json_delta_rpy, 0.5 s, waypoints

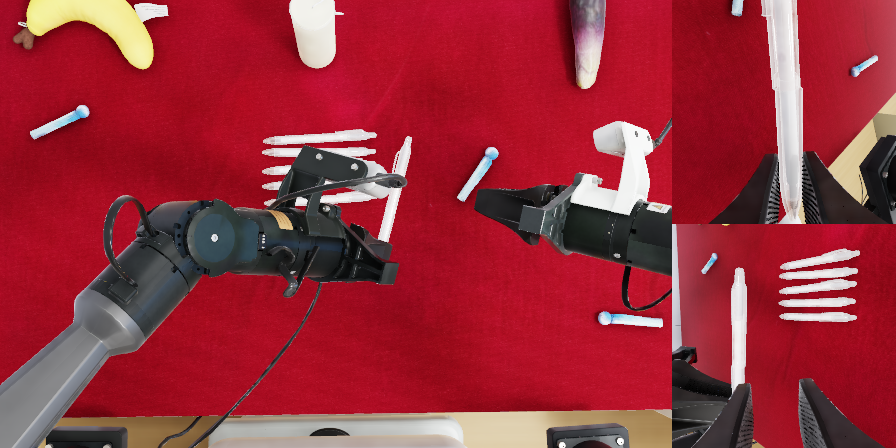R 308 -162 224, 27 77 -58, 5 -61 -79, 21. L 262 -47 183, -5 -69 -72, -30 -68 67, 10. Camera 257 -10 853, 5 0 -100, -2 -100 -1

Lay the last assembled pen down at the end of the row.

{"right": {"position": {"x": 30.4, "y": -79.4, "z": -0.1}, "rotation": {"roll": -0.1, "pitch": -0.4, "yaw": -14.2}, "grip": 0.22}, "left": {"position": {"x": 10.2, "y": 23.9, "z": -23.9}, "rotation": {"roll": 12.9, "pitch": -1.1, "yaw": -12.5}, "grip": 0.00}}
